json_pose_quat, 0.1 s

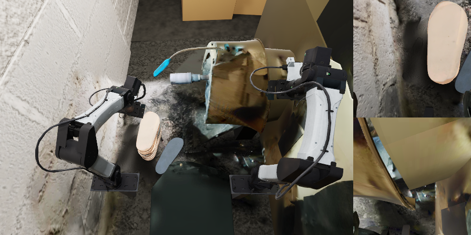R 280 -359 659, 46 -1 -89, -2 -100 0, 98. L 313 269 461, 30 21 -93, -6 -97 -24, 98. Camera -163 10 1274, 48 3 -88, 2 -100 -2
{"right": {"position": [0.280, -0.359, 0.659], "rotation": [0.001, 0.972, -0.012, 0.236], "gripper": 0.098}, "left": {"position": [0.313, 0.269, 0.461], "rotation": [0.117, -0.981, 0.050, -0.144], "gripper": 0.098}}

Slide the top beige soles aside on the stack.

{"left": {"position": [0.320, 0.257, 0.425], "rotation": [0.142, -0.980, 0.046, -0.131]}}
